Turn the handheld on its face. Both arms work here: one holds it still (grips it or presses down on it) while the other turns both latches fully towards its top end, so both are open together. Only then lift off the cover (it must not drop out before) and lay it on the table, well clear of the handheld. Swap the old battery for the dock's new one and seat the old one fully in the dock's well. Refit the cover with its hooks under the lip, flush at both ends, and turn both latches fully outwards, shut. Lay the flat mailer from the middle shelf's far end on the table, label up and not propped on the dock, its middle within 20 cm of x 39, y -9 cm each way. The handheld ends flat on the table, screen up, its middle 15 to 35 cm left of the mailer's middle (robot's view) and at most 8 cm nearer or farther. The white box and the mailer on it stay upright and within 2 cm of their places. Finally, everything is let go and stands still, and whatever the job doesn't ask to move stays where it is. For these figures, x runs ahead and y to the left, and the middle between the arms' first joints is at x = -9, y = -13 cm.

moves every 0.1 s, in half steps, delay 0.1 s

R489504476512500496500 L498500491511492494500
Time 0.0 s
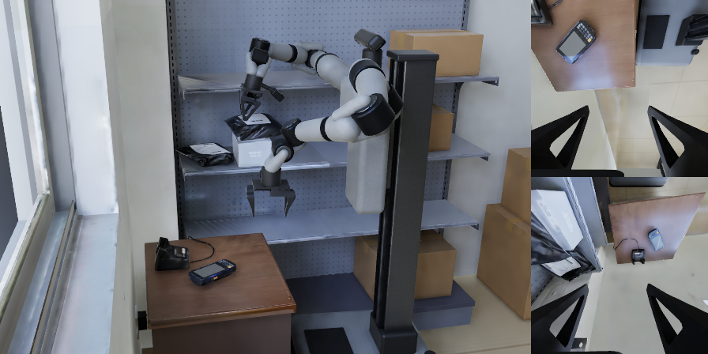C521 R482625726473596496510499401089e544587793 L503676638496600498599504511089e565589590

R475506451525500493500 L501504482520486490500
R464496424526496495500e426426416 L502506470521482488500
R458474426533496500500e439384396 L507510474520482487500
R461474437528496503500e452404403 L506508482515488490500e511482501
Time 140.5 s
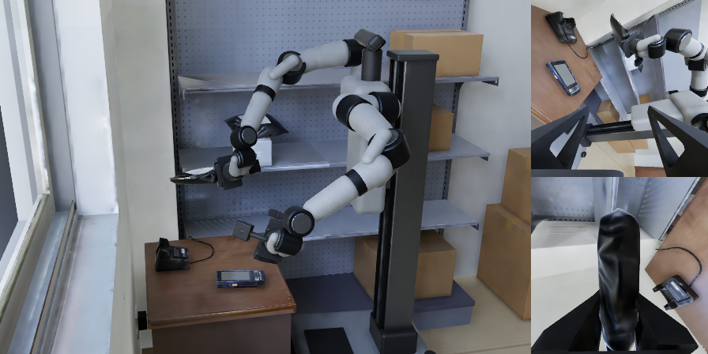C521 R462667693445541572526591468032e519580705 L502670604483514598534408519089e574609584

R522522493496488495490e494498515 Le502498499
R535532496498482494490
R522522503499488496490e492502519 Le502498499
R538534500499480493490
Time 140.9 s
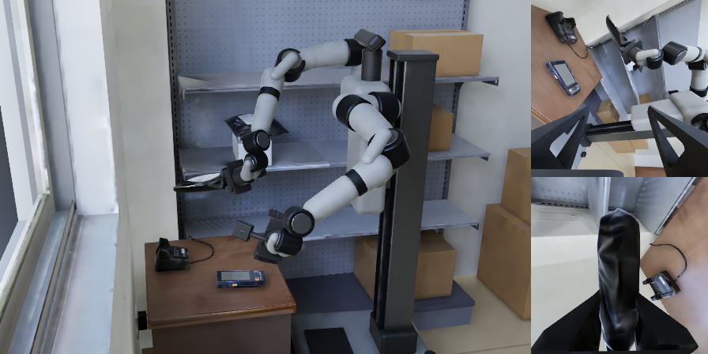C521 R466671692436543564531590470032e519578707 L502670604483514598534408519089e574609584

R542542495497470492490
R540536499498480491490e497500512 Le502498499
R538534500499480493490
R537538499498472497490
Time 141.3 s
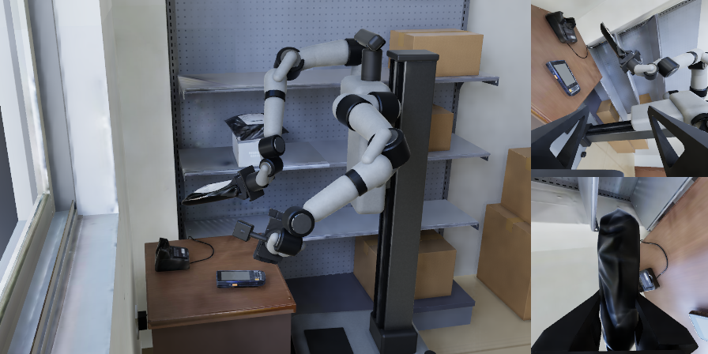C521 R471676690426544551536590475032e518578709 L502670604483514598534408519089e574609584

R559552497498464491490
R562558495497466490490
R559560494497468492490
R544546501499480493490
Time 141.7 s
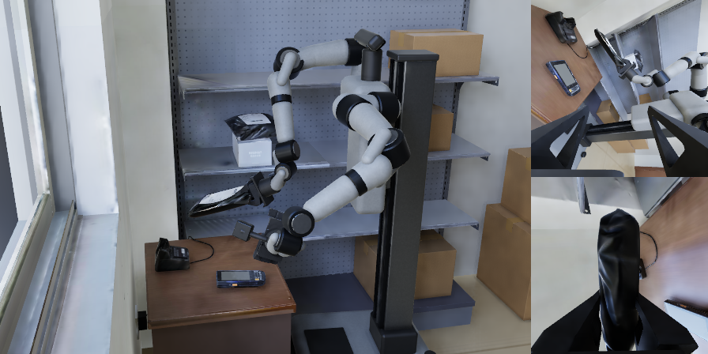C521 R479684689416546529543589485032e517580711 L502670604483514598534408519089e574609584

R544552501499484493490
R540562502499482496490e478558520
R546570510501484494490e474568528
R540574519502492496490
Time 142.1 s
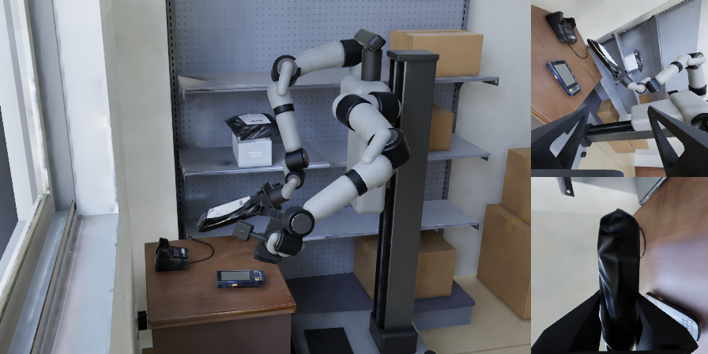C521 R486695687414548516547588489032e515588712 L502670604483514598534408519089e574609584

R528574526
R522572521e487582528
R525572513500500500490e490588536
R527578525
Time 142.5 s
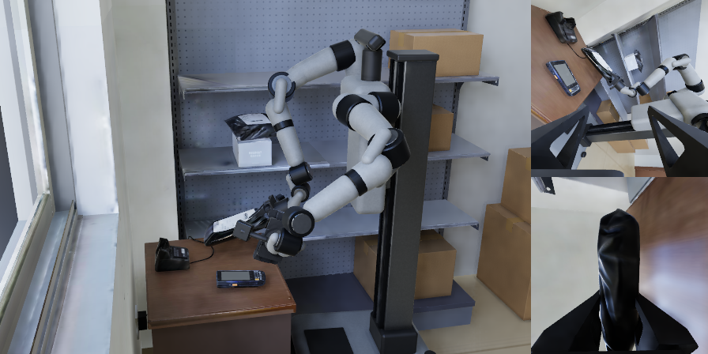C521 R489708690413547514546588491032e513601716 L502670604483514598534408519089e574609584

R521556524
R517548512
R510550503e507566528
R511548501500502500514e507568532
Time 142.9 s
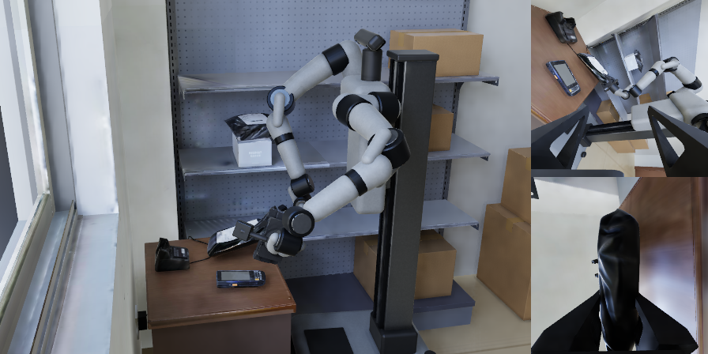C521 R489717692412546513545589492032e513612720 L502670604483514598534408519089e574608584

R520544512502506496513
R515536509502504496529
R511532501500502497520e509542518
R514530502500502497520e510542525
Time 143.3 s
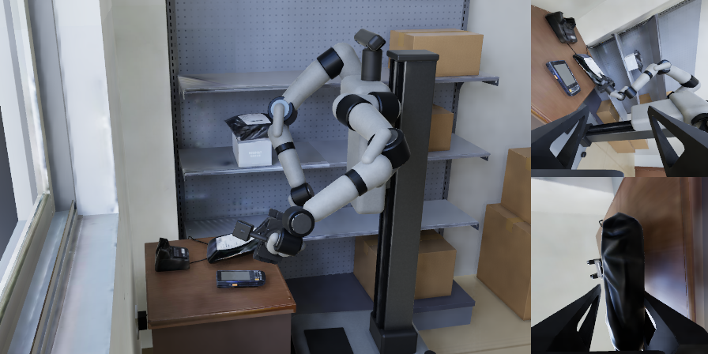C521 R489723692412545513545589492060e514620723 L502670604483514598534408519089e574608584

R520532510501506494511
R536522510503504490506
R554512501501502489500
R565502495499502486500e505522529
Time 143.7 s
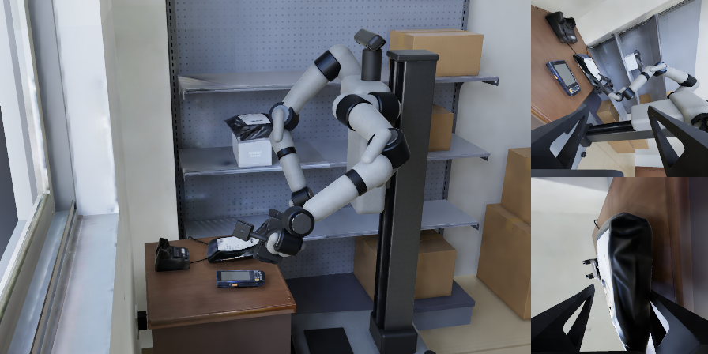C521 R493726692413548514547588492070e515625726 L502670604483514598534408519089e574608584

R566496494499504483500e504520535
R553472496499504483500
R542448495501502482500
R524432489499502486500
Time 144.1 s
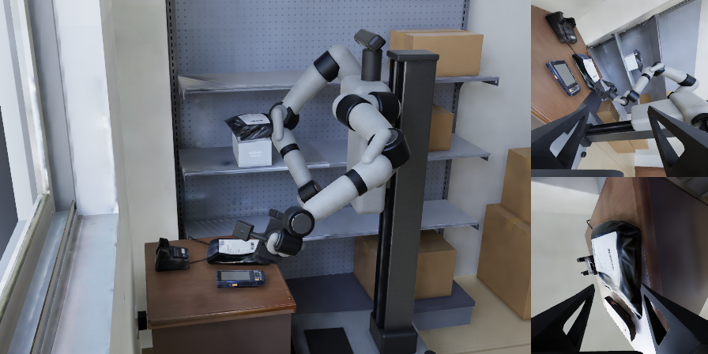C521 R503720689419558513557582490070e514623730 L502670604483514598534408519089e574608584

R518434491499502488500
R518466504501502492500
R511492507503502495500
R509504508
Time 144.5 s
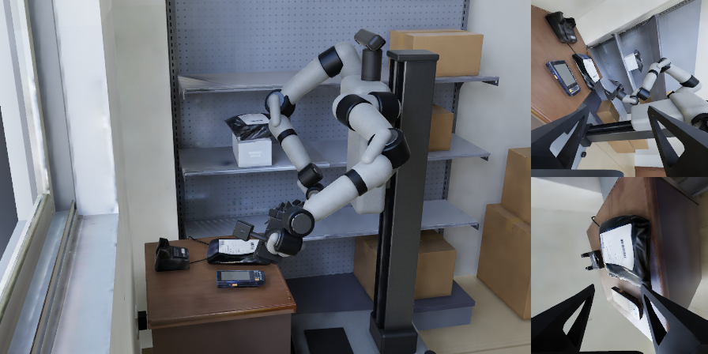C521 R505711687421561512560579489070e512615732 L502670604483514598534408519089e574608584

R509506505
R511506504
R511506504
R507504502
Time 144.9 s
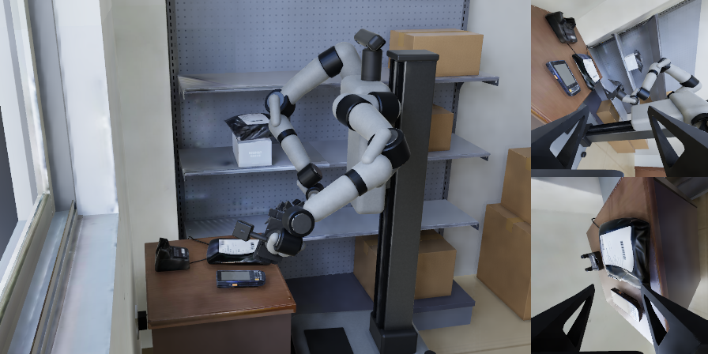C521 R505711688422561513560579490070e512615732 L502670604483514598534408519089e574608584

R506502501
hold
hold
hold
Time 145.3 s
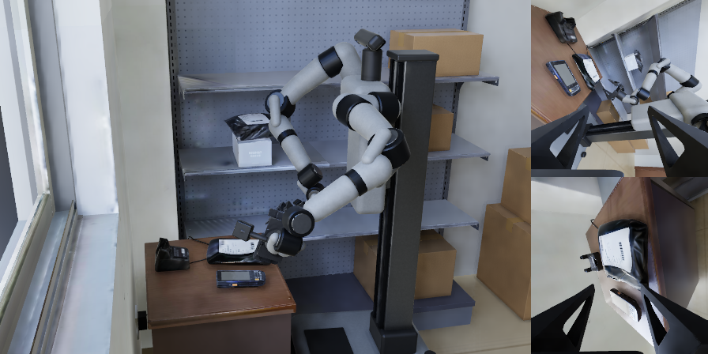C521 R505712688423562514561579490070e512616732 L502670604483514598534408519089e574608584

hold
hold
hold
hold
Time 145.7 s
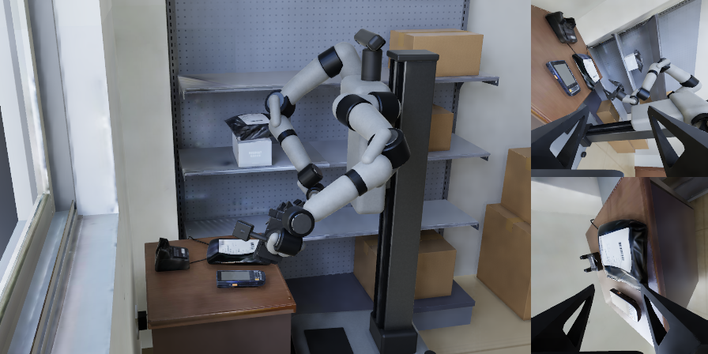C521 R505712688423562514561579490070e512616732 L502670604483514598534408519089e574608584

hold
hold
hold
hold
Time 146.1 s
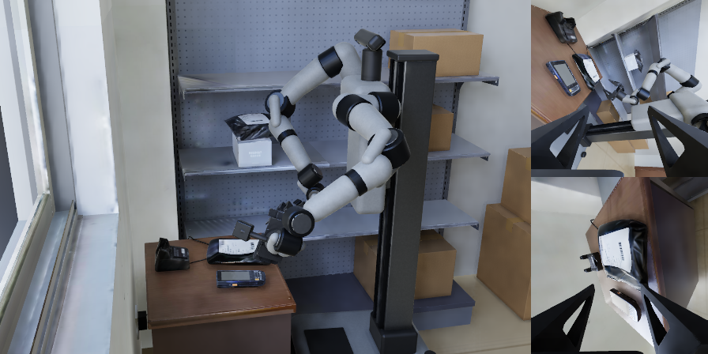C521 R506712688423562514561579490070e512616732 L502670604483514598534408519089e574608584

hold
hold
hold
hold
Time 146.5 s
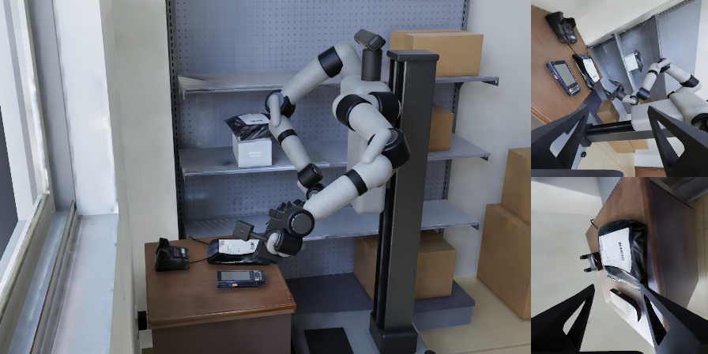C521 R506712688423562514561579490070e512616732 L502670604483514598534408519089e574608584

done
